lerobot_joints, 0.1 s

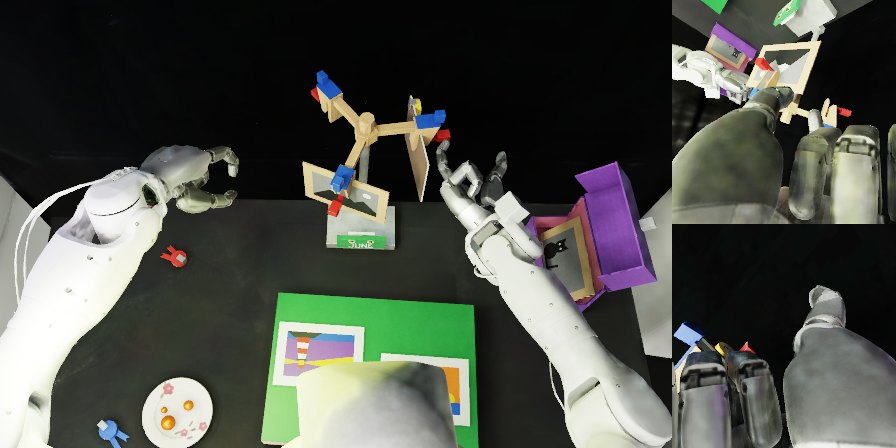R joints 61 -33 31 66 111 -3 -12, 699 -204 261, 92 -26 30, -28 -96 0, 93, tips -62 -45 199, -60 -152 199, -22 -77 99, -1 -79 92, 17 -86 81. L joints 112 -65 -12 87 -72 18 0, 566 236 341, 16 -51 -84, 99 8 14, 27, tips -45 80 195, -44 115 196, -20 76 100, 0 78 94, 19 84 83. Camera 49 44 1232, 45 1 -90, 2 -100 -1
{"right_j1.pos": 60.6, "right_j2.pos": -33.1, "right_j3.pos": 31.0, "right_j4.pos": 65.6, "right_j5.pos": 111.4, "right_j6.pos": -2.8, "right_j7.pos": -11.7, "right_grip.pos": 98, "right_thumb_x.pos": -61.8, "right_thumb_y.pos": -45.2, "right_thumb_z.pos": 199.4, "right_index_x.pos": -60.2, "right_index_y.pos": -152.5, "right_index_z.pos": 198.7, "right_middle_x.pos": -21.6, "right_middle_y.pos": -77.0, "right_middle_z.pos": 99.5, "right_ring_x.pos": -1.2, "right_ring_y.pos": -79.3, "right_ring_z.pos": 92.0, "right_little_x.pos": 16.6, "right_little_y.pos": -85.6, "right_little_z.pos": 80.7, "left_j1.pos": 111.6, "left_j2.pos": -64.7, "left_j3.pos": -11.9, "left_j4.pos": 86.9, "left_j5.pos": -72.4, "left_j6.pos": 18.2, "left_j7.pos": 0.2, "left_grip.pos": 29, "left_thumb_x.pos": -45.0, "left_thumb_y.pos": 80.4, "left_thumb_z.pos": 195.5, "left_index_x.pos": -43.5, "left_index_y.pos": 115.1, "left_index_z.pos": 196.0, "left_middle_x.pos": -20.3, "left_middle_y.pos": 75.9, "left_middle_z.pos": 100.0, "left_ring_x.pos": -0.1, "left_ring_y.pos": 77.5, "left_ring_z.pos": 93.9, "left_little_x.pos": 18.8, "left_little_y.pos": 84.4, "left_little_z.pos": 83.1}

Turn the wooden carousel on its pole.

{"right_j1.pos": 63.1, "right_j2.pos": -31.4, "right_j3.pos": 30.2, "right_j4.pos": 61.1, "right_j5.pos": 110.5, "right_j6.pos": -6.1, "right_j7.pos": -13.2, "right_grip.pos": 100, "right_thumb_x.pos": -61.7, "right_thumb_y.pos": -45.6, "right_thumb_z.pos": 199.5, "right_index_x.pos": -59.8, "right_index_y.pos": -151.7, "right_index_z.pos": 198.9, "right_middle_x.pos": -21.6, "right_middle_y.pos": -77.0, "right_middle_z.pos": 99.5, "right_ring_x.pos": -1.3, "right_ring_y.pos": -79.3, "right_ring_z.pos": 92.0, "right_little_x.pos": 16.6, "right_little_y.pos": -85.6, "right_little_z.pos": 80.6, "left_j1.pos": 111.6, "left_j2.pos": -64.7, "left_j3.pos": -11.9, "left_j4.pos": 86.9, "left_j5.pos": -72.4, "left_j6.pos": 18.2, "left_j7.pos": 0.2, "left_grip.pos": 30, "left_thumb_x.pos": -44.8, "left_thumb_y.pos": 80.8, "left_thumb_z.pos": 195.3, "left_index_x.pos": -43.5, "left_index_y.pos": 114.9, "left_index_z.pos": 196.0, "left_middle_x.pos": -20.4, "left_middle_y.pos": 76.0, "left_middle_z.pos": 99.9, "left_ring_x.pos": -0.1, "left_ring_y.pos": 77.5, "left_ring_z.pos": 93.8, "left_little_x.pos": 18.7, "left_little_y.pos": 84.5, "left_little_z.pos": 83.0}
